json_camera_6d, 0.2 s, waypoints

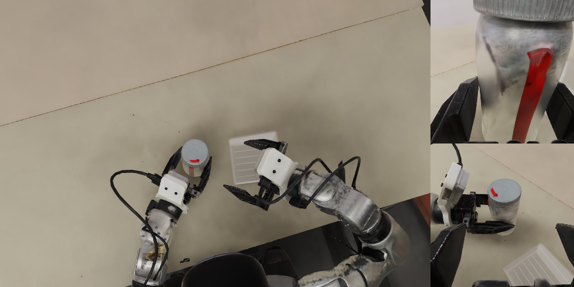R 44 41 1064, -82 -25 51, 41 -88 22, 82. L -35 24 1165, 43 -85 31, 90 41 -11, 50. Camera 1228, 0 -24 -97
{"right": {"position": [0.044, 0.041, 1.064], "rotation": [-0.394, -0.391, -0.832, 0.410, -0.885, 0.221], "gripper": 0.082}, "left": {"position": [-0.035, 0.024, 1.165], "rotation": [0.032, -0.325, -0.945, 0.904, 0.412, -0.111], "gripper": 0.050}}

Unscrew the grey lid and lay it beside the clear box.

{"right": {"position": [0.036, 0.041, 1.061], "rotation": [-0.386, -0.400, -0.831, 0.410, -0.882, 0.234], "gripper": 0.082}, "left": {"position": [-0.027, 0.033, 1.163], "rotation": [0.024, -0.323, -0.946, 0.897, 0.425, -0.123], "gripper": 0.008}}
